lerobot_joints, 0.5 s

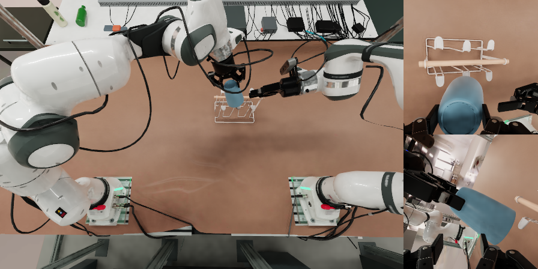R joints -1 -11 18 -147 91 105 -66, 370 -164 325, -8 97 -22, 36 -18 -92, 56. L joints -39 23 -14 -85 -13 118 -47, 406 -80 327, -9 -33 -94, 0 -94 33, 61. Camera -10 32 937, 32 1 -95, -1 -100 -2
{"right_j1.pos": -1.3, "right_j2.pos": -10.6, "right_j3.pos": 17.9, "right_j4.pos": -147.3, "right_j5.pos": 91.0, "right_j6.pos": 104.5, "right_j7.pos": -66.5, "right_grip.pos": 63, "left_j1.pos": -39.0, "left_j2.pos": 22.6, "left_j3.pos": -14.0, "left_j4.pos": -85.3, "left_j5.pos": -13.1, "left_j6.pos": 117.5, "left_j7.pos": -46.6, "left_grip.pos": 69}

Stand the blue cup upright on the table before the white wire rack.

{"right_j1.pos": 2.0, "right_j2.pos": -17.7, "right_j3.pos": 17.5, "right_j4.pos": -155.1, "right_j5.pos": 104.6, "right_j6.pos": 101.4, "right_j7.pos": -50.3, "right_grip.pos": 63, "left_j1.pos": -30.8, "left_j2.pos": 0.8, "left_j3.pos": -18.7, "left_j4.pos": -123.9, "left_j5.pos": -61.9, "left_j6.pos": 146.0, "left_j7.pos": -4.4, "left_grip.pos": 24}
